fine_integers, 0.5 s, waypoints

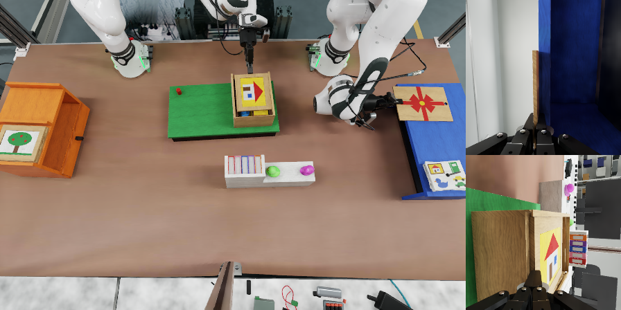R 170 95 185, 93 7 -37, 37 4 93, 0. L 323 719 172, -1 100 -1, 0 -1 -100, 5. Camera 853 32 1049, -32 -1 -95, 0 100 -1
16955,9469,18514,14257,15542,10452,25,32276,71948,17192,-15758,-79,153,526

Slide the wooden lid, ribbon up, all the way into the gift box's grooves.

18619,9544,17975,14433,15408,10486,30,32262,71952,17172,-15766,-82,156,37
